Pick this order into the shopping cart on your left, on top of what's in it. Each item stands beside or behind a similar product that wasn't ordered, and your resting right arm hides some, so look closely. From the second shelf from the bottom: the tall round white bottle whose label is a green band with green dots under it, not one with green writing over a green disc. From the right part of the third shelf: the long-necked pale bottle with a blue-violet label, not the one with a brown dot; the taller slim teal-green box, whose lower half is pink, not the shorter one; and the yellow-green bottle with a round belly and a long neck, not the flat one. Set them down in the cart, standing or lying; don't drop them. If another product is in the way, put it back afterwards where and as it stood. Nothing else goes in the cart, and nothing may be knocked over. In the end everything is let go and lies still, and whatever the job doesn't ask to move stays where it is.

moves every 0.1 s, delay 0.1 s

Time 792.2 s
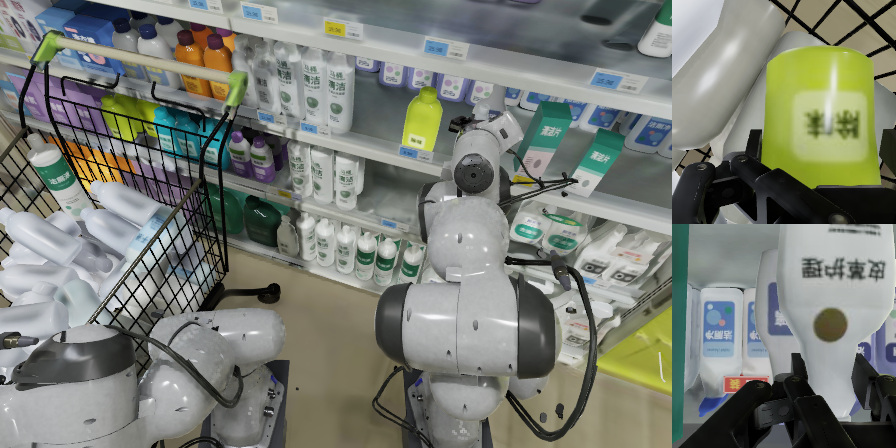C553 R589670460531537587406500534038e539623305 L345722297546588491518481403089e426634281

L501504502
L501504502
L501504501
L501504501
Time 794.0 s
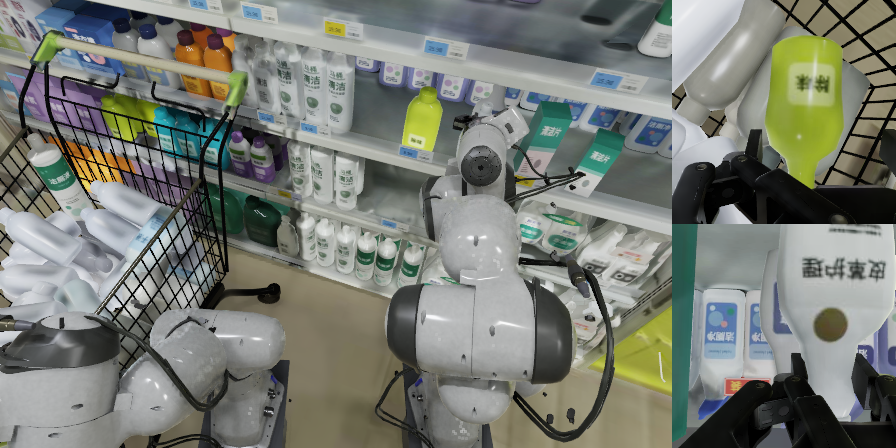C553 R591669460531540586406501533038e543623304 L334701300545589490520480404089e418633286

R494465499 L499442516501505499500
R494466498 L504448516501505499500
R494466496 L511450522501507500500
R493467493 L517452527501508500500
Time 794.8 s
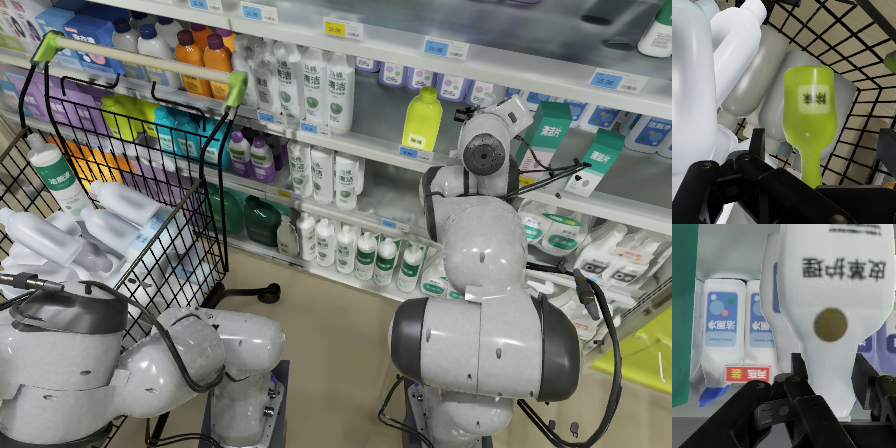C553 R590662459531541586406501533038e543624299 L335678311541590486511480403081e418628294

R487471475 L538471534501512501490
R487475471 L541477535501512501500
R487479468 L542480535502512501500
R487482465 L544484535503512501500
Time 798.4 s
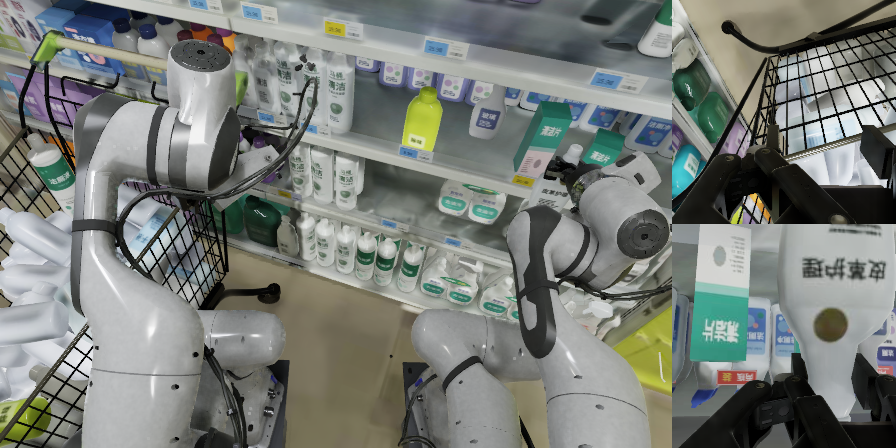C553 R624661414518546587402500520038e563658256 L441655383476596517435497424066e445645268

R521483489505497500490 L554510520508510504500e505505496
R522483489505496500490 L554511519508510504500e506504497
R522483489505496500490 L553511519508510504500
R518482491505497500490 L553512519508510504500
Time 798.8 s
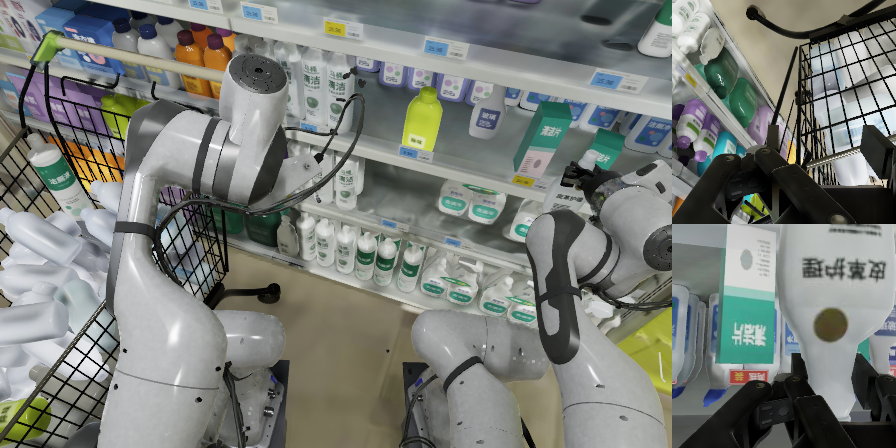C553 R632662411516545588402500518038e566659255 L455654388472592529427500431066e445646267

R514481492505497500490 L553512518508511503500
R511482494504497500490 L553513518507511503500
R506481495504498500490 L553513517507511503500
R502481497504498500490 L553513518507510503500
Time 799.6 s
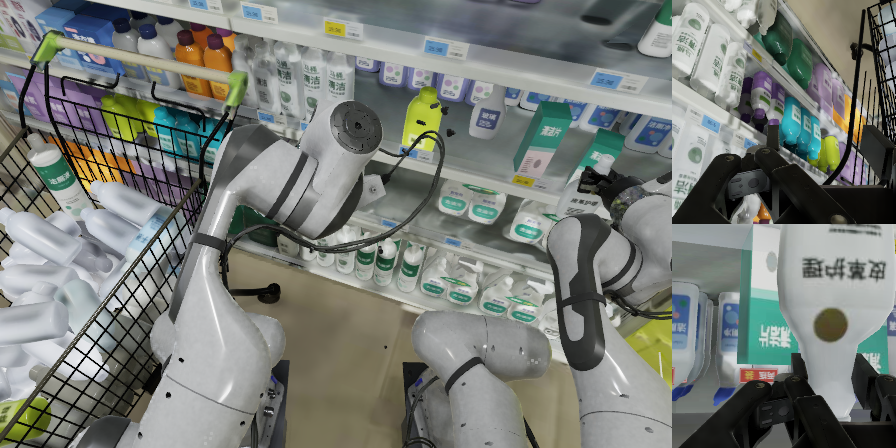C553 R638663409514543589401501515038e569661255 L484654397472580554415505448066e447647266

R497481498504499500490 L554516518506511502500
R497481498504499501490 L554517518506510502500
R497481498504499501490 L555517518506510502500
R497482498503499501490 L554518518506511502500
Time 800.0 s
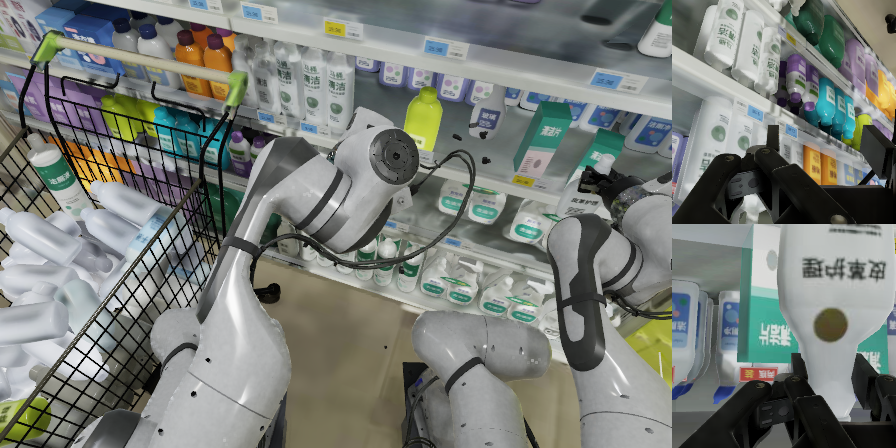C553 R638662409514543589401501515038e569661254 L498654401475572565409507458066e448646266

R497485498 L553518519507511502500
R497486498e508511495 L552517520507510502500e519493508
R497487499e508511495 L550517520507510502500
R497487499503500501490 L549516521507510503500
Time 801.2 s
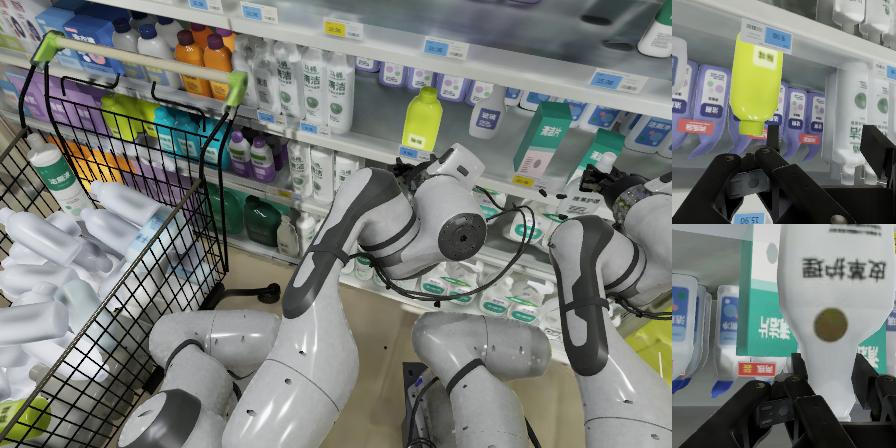C553 R638661409513542590401502514038e571663254 L543657412499545589400508495066e462645270

R497491499 L549513526507511502500
R497491499 L550512526507511501500
R497491499e505506497 L549513528506511501500
R497491499e505507497 L549513529506511501500
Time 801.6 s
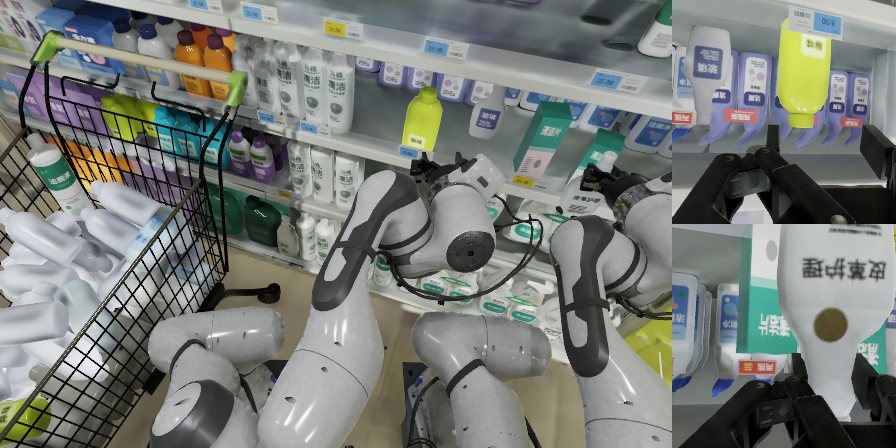C553 R638660409514542590401501514038e571663253 L557658416510535593401505509066e470645273

R497491499 L548512530506511501500
R498492499 L547512532505511500500
R498492499 L546511534505510500500
R499492499 L545511535505510500500
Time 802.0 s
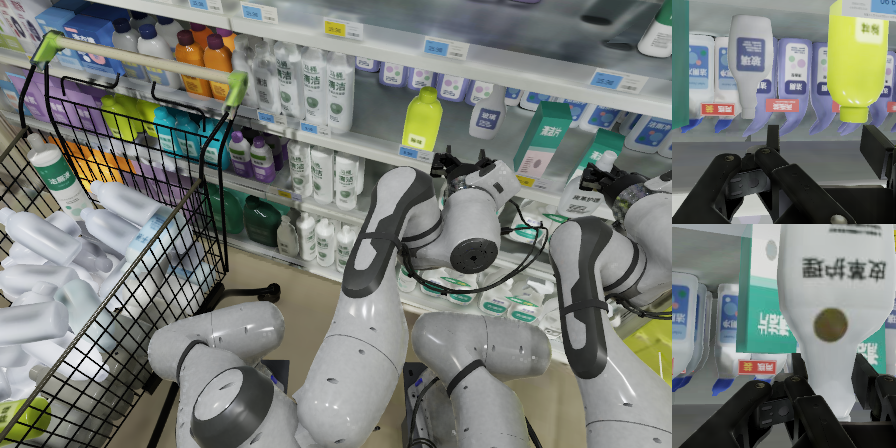C553 R638660409514542590401502515038e572664253 L571659422521527594402502522066e480647278

R498492499 L542511540504509499500
R498492499 L539510544503508499500
R498493499 L534508544502507499500
R498493500 L528507548500504498500
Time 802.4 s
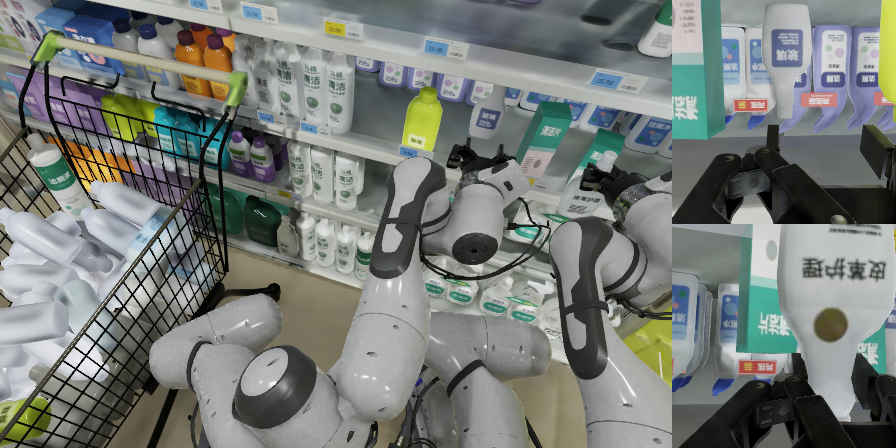C553 R638660408514542590401502515038e572664253 L584662430531521593405498532066e492649286

R498493500 L523506551498502498500
R498493500 L520506554497500498500
R498493499 L519505556497500497500
R499493499 L519504557497501497500
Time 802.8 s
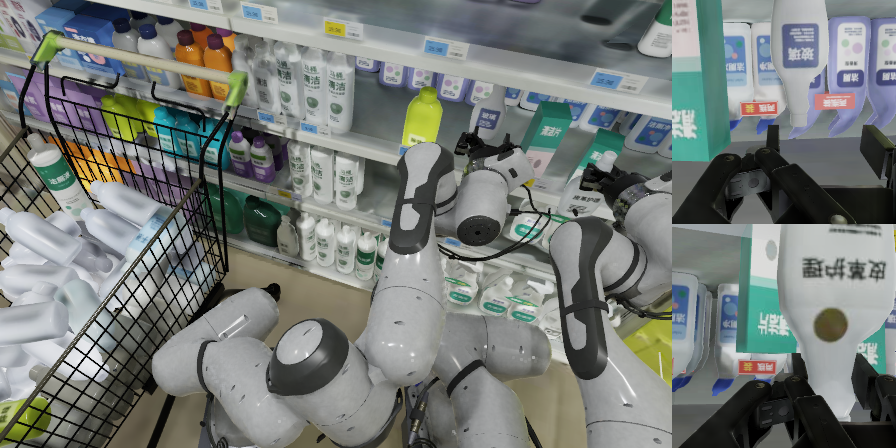C553 R638660408514542590401502515038e572664253 L590664442532519593406496534066e501650296

R499493499 L518503556496501496500
R499494499 L514501544496501496500
R499494500 L512499539496501496500
R499495500 L510498533496501496500
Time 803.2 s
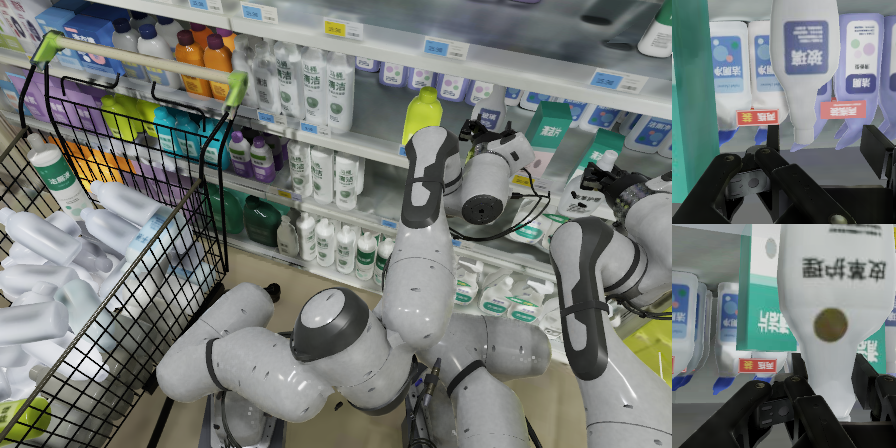C553 R638659408514541590401501515038e572664253 L595666455532519593406496534066e508652308

R499495500 L509498531496501496500
R499496500 L507498529496500497500
R499497500 L505497527496500497500
R499497500e504505498 L503497524496500497500
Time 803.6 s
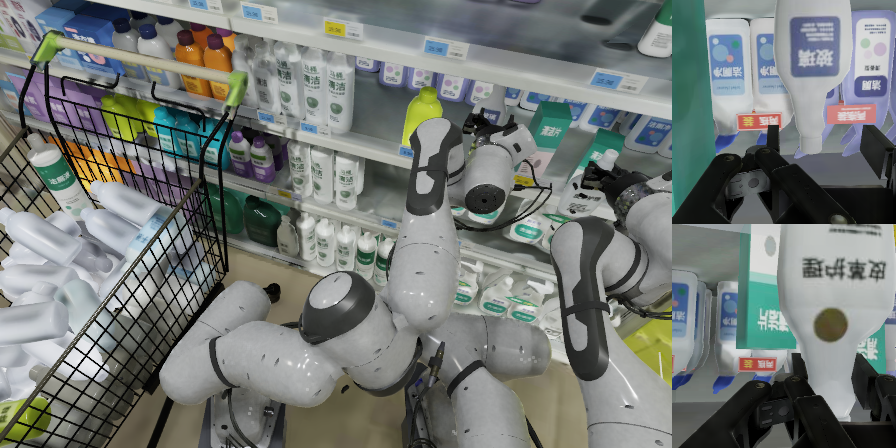C553 R637659408514541590401501515038e573664253 L598667461533519593406496534066e510652315

R499497500e504505498 L501496522496500497500
R499497500 L500496521496500497500
R499497500 L499496520496499497500
R499497499 L499496520496499497500
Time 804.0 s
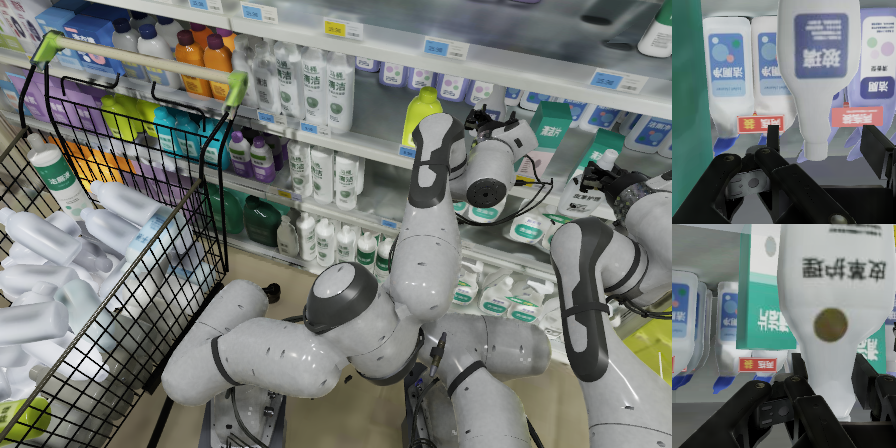C553 R637659408514541590401501515038e573665253 L600667464533519592406496535066e511653319

R499497499 L498496518496499497500
R499498499 L496496515496499497500
L495496513496499497500
L494496511496499497500
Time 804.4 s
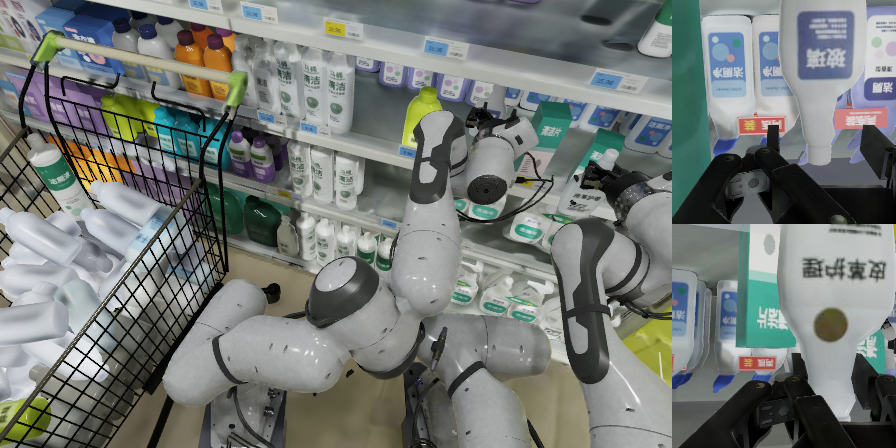C553 R637658408514541590401500515038e574666252 L601667466534519592406497535066e512653321

L494496511496499497500
L494496511496499497500
L493496511496499497500
L493496511496499497500
L493496511496499497500
L493496511496499497500
L493496511496499497500
L494496510497499498500
L496497507497499499500
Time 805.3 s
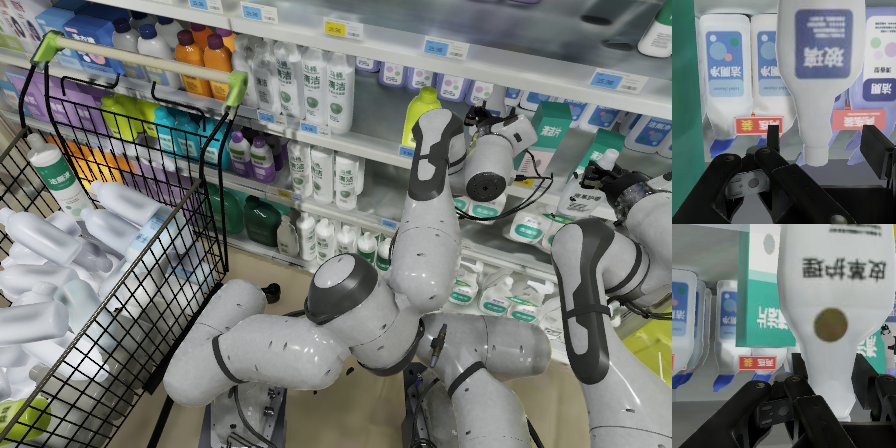C553 R637658408513541590401500515038e574666252 L601667468534519592406498535066e512652323

L499498503
hold
L500502499
L500503499
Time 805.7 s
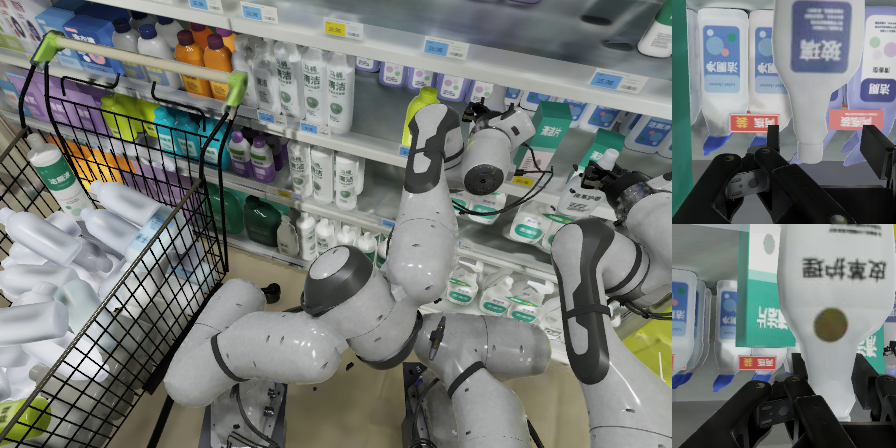C553 R637658408513541590401500515038e574666252 L600665469534520592406501535066e511651324

L499503500
L499502500
L498502500
L498502500
L498502500
L498502500
L498502500
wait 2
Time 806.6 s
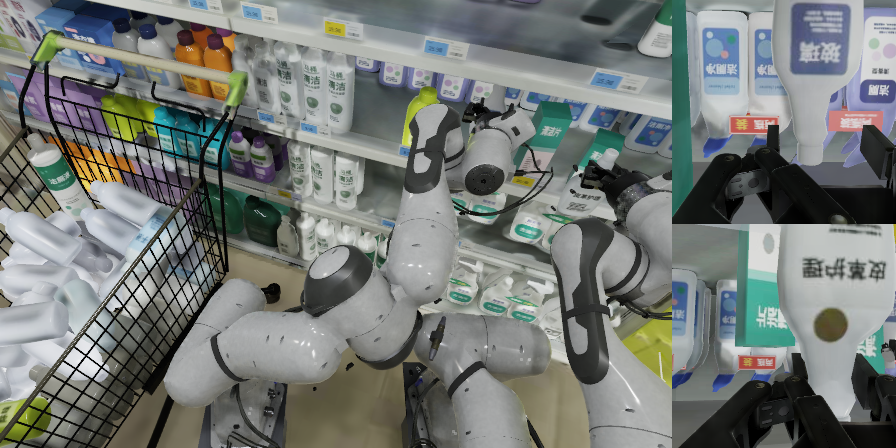C553 R637658408514541590401500515038e574666252 L600666469534521592406500534066e511650324

hold
hold
hold
hold
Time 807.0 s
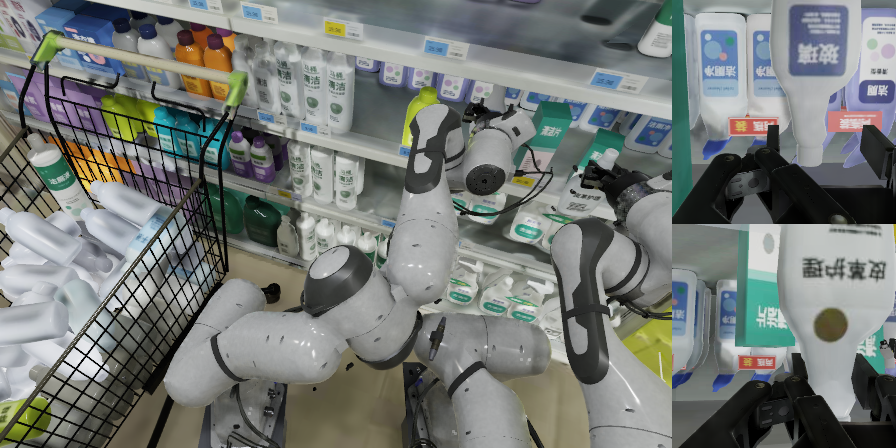C553 R637658408514541590401500515038e574666252 L600666469533521592406499534066e511651325

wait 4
L503502510501499499500
L507503520
L512504530502498499500
L516504538503498498500
L516504537504498499500
L516505534504498499500
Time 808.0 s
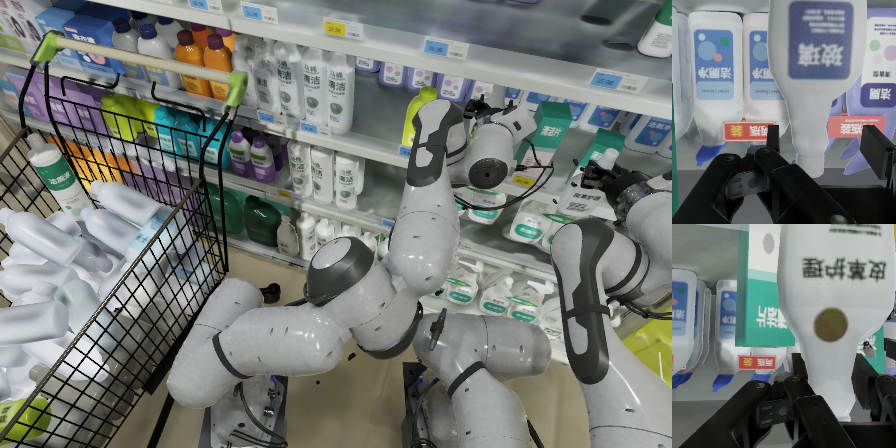C553 R637658408514541590401500515038e574666252 L601667475532522592405500533066e512652330

L516506529503499499500
L516507526503499498500
L513506519
L510506514
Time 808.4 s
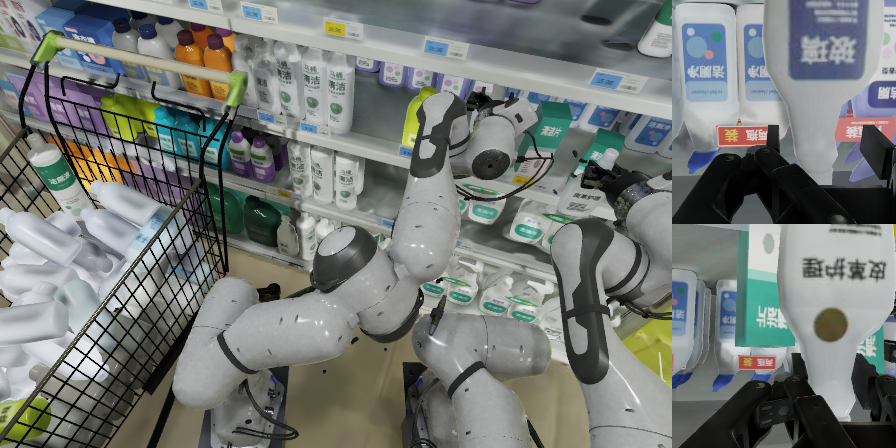C553 R637658408514541590401500515038e574666252 L604667482531520593405498532066e513655337

L508506509501500498460
L507507506501500498460
L505507506500499498460
L504507506500499498460
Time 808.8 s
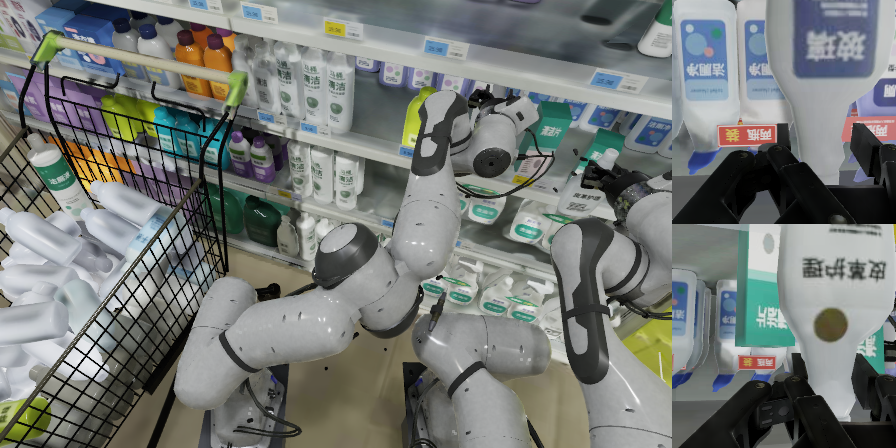C553 R637658408514541590401500515038e574666252 L605667484531519593405498532048e514656339

L504507506500499498460
L504508506500499498461
L501504499500500498461
L499501493500500498461
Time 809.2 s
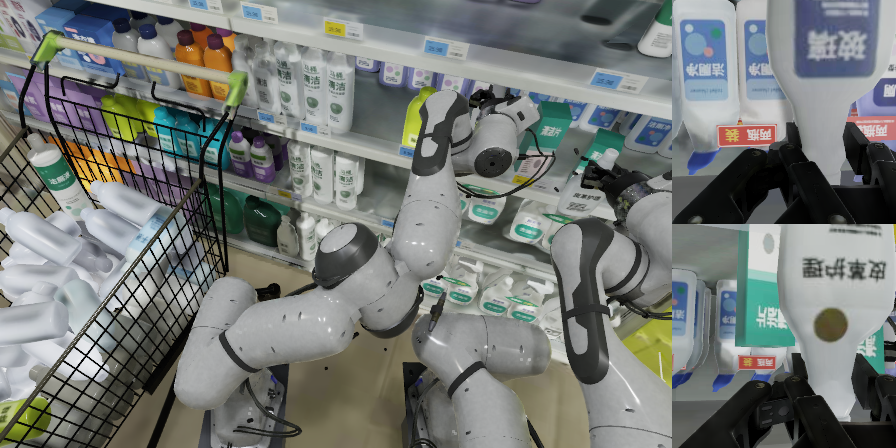C553 R637658408514541590401500515038e574666252 L605666484531519593405498532039e514656339

L496498486
L494494479
L489488469
Re504503499 L484482462
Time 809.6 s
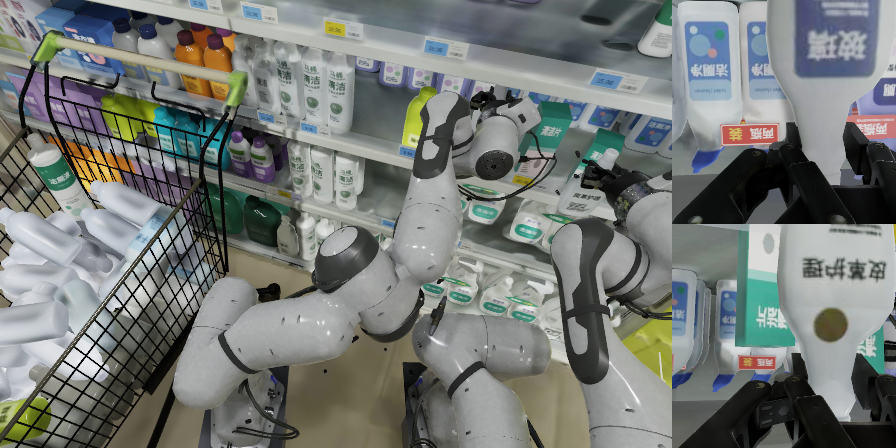C553 R637658408514541590401500515038e574666252 L605666481531520593405497532039e514655336

Re504503499 L484482469
L481477467
L478474467
L476470463500499498490
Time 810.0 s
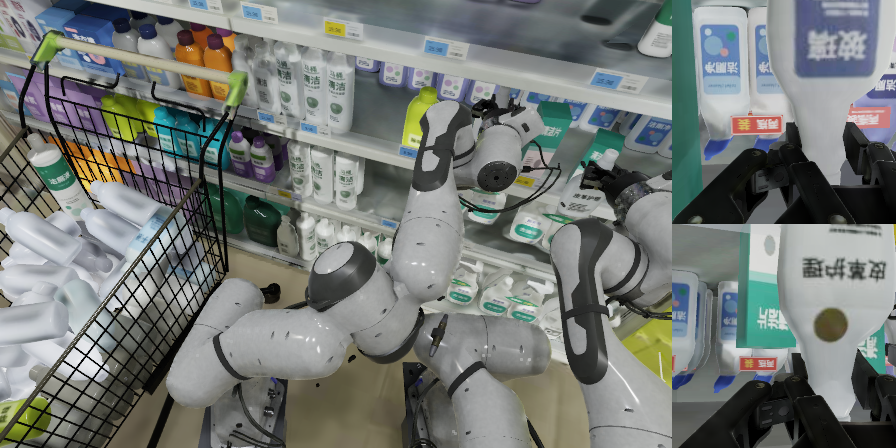C553 R637658408514541590401500515038e574666252 L603664470531521593405498532039e511652326

L480473469
L480474466
L479476464
L477475460
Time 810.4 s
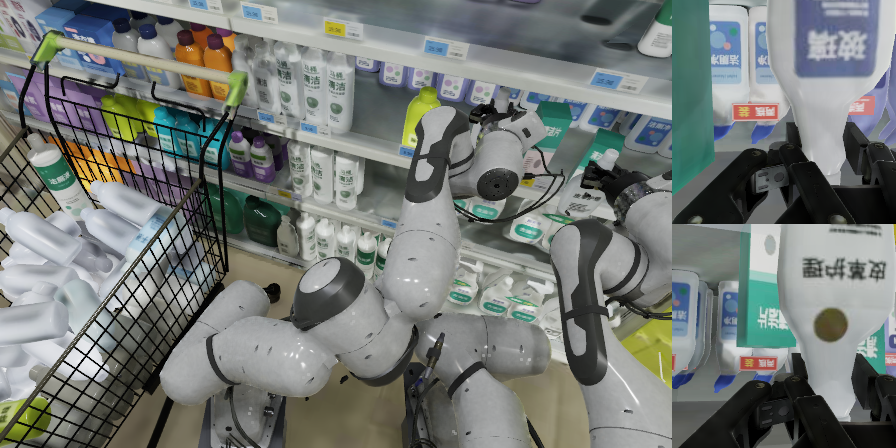C553 R637658408514541590401501515038e574666252 L599660460530522593405499531039e507647316

L481477468
L481478465503501498490
L480479464503501498490
L477479459503500498490
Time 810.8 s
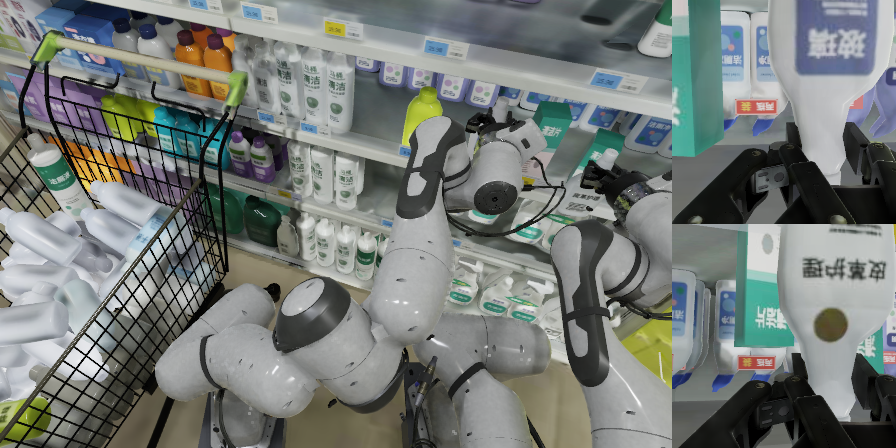C553 R637658408513541590401500515038e575667252 L595658450530523592405499531039e502645306

L480480464503500498490
L478479462503499498490
L476479461504499498490
L473477458504498498490
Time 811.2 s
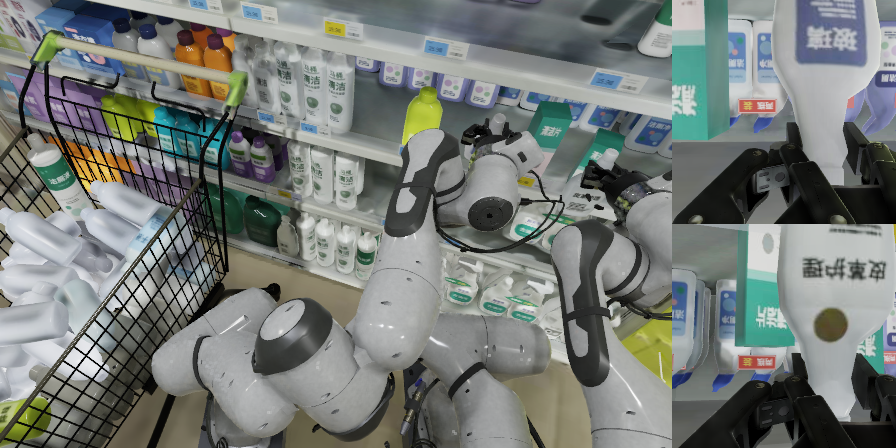C553 R637658408513541590401500515038e575667252 L590658439531525592405500532038e495643297

L467475456504496498490
L462473456504495497490
L459472457504494497490
L467469467505495496490
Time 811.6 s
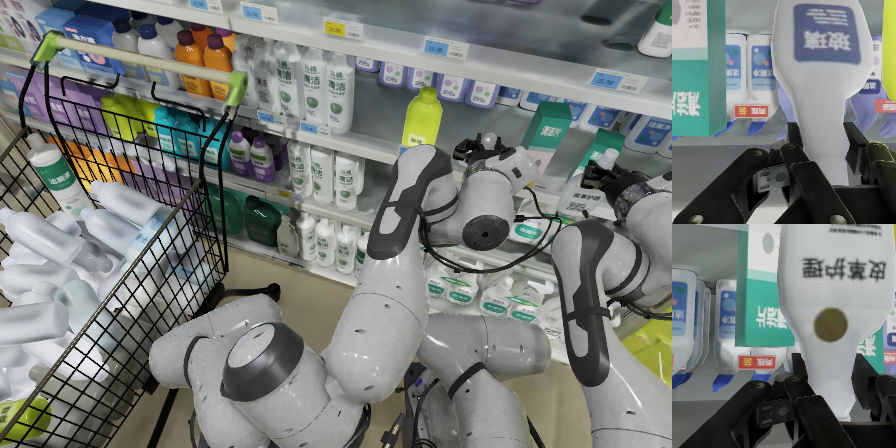C553 R637658408513541590401500515038e575667252 L583659428528528592404500530038e487642288

L465464471506494495490e477522460
L462460473506493494490e477524460
L457458471506491494490
L463458474506493494490
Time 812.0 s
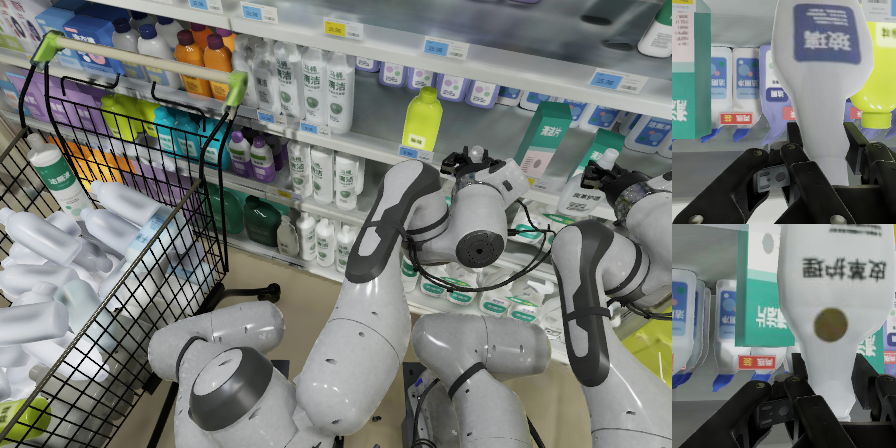C553 R637658408513541590401500515038e575667252 L574660420523532592403500524038e478642280

L462457472506493494490
L459457472506492493490
L454457471505491493490
L461457475506493493490
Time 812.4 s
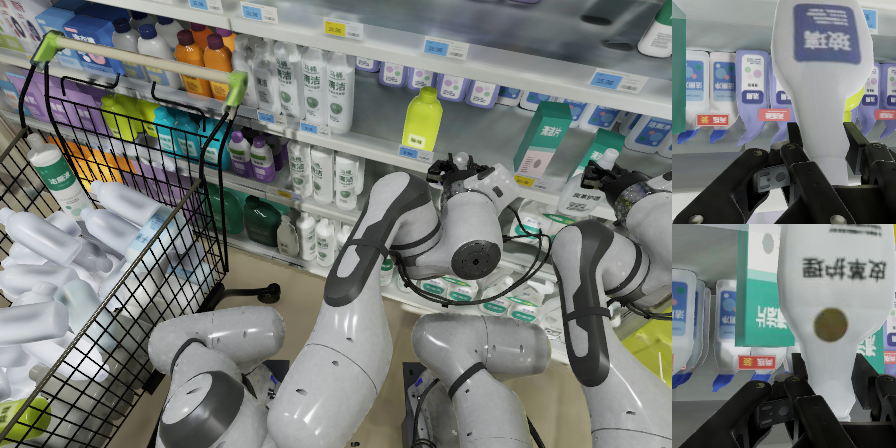C553 R637658408513541590401500515038e575667252 L564658413516534593401500517038e470645273

L460457474506493493490
L457457474505493493490
L452456473505491493490
L460457476505493493490
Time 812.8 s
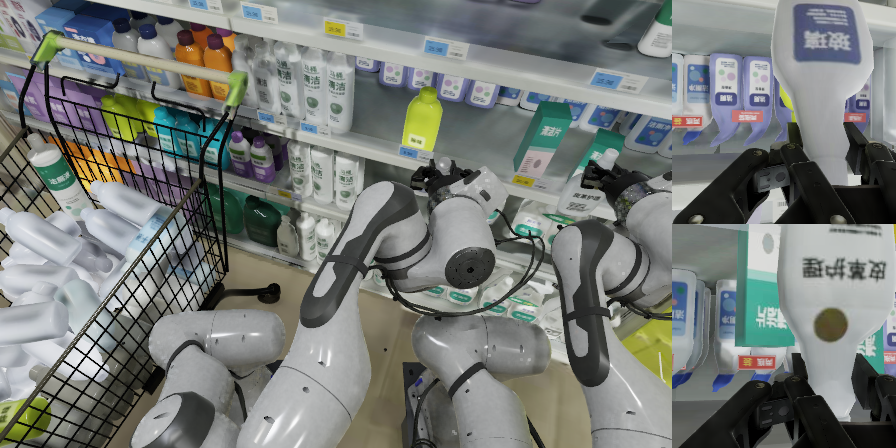C553 R637658408513541590401500515038e575667252 L553657408509537593400500509038e462647268

L459457476505493492490
L457458475505493492490
L452458475504492492490
L460459477505494493490
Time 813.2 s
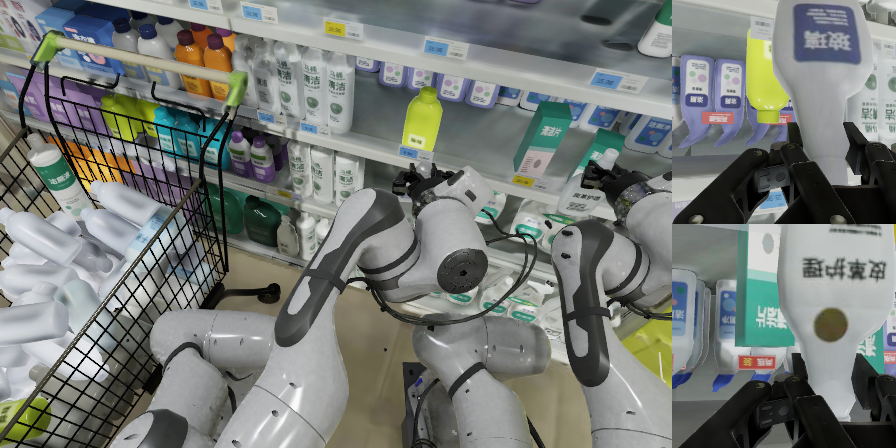C553 R637658408513541590401500515038e575667252 L542654403501540592400501501038e455650265

L459459476505494492490
L457460476505494492490
L452460475504493492490
L460462478505495493490
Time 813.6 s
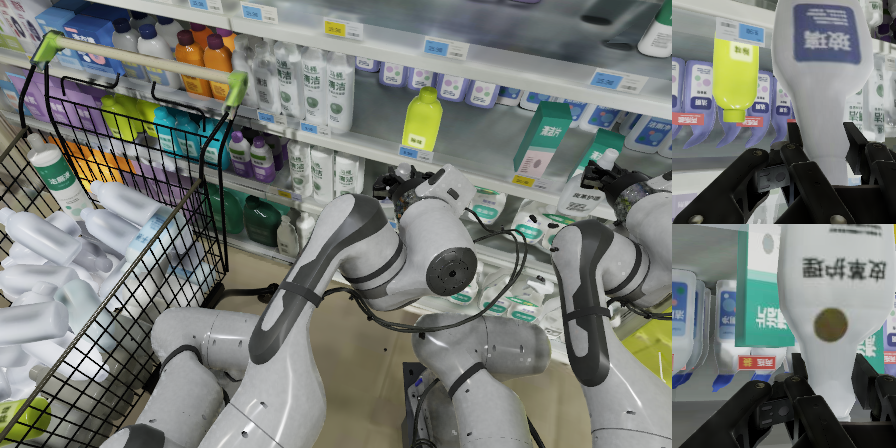C553 R637658408513541590401500515038e575667252 L531652399494543590400501493038e449653262

L459462478505495493490
L457463478505494493490
Re503503499 L452462477504493493490
Re503503499 L461463479505495493490
